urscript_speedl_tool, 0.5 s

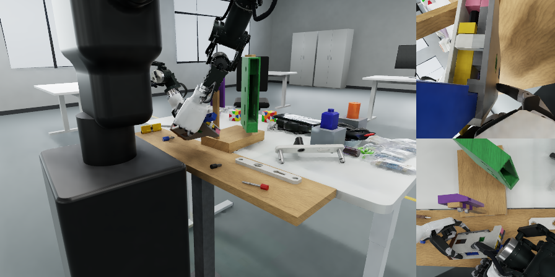R -62 233 901, -22 48 85, -33 78 -53, 27, tips -3 112 204, -4 160 210, -13 120 143, -34 125 145, -52 130 146. L -74 256 940, 12 38 -92, 65 66 37, 81, tips 10 84 207, 12 185 215, 20 120 144, 41 126 145, 59 131 145. Camera 348, 0 30 95, 100 1 0

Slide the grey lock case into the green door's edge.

speedl(in_tool([0.001, 0.000, 0.000, 0.00, 0.00, 0.00]), a=5) # right
rq_move(255) # right
set_thumb([0.000, 0.000, 0.000]) # right
set_index([0.000, 0.000, 0.000]) # right
set_middle([0.000, 0.000, 0.000]) # right
set_ring([0.000, 0.000, 0.000]) # right
set_little([0.000, 0.000, 0.000]) # right
speedl(in_tool([-0.001, -0.001, -0.002, -0.01, 0.01, 0.00]), a=5) # left
rq_move(20) # left
set_thumb([-0.001, -0.011, -0.002]) # left
set_index([0.000, 0.008, -0.001]) # left
set_middle([0.000, 0.000, 0.000]) # left
set_ring([0.000, 0.000, 0.000]) # left
set_little([0.000, 0.000, 0.000]) # left
